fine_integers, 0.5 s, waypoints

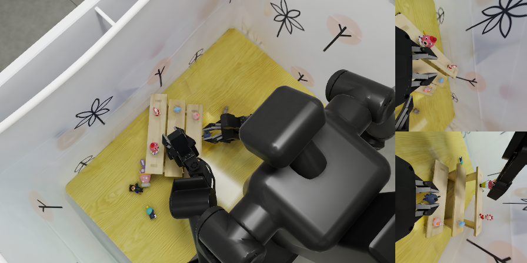R 265 7 110, 54 62 -57, 75 -66 -1, 29. L 335 114 234, 80 -19 -57, -22 -98 0, 37. Camera 101 225 1349, 16 -16 -98, -72 -69 0
26490,744,11008,-22667,-10118,-11826,2915,33473,11386,23420,26734,-2967,14023,3709

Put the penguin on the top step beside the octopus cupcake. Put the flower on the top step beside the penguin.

32755,6834,18987,-21841,-11086,-11631,2548,24547,17546,20889,27205,-2739,13435,3812
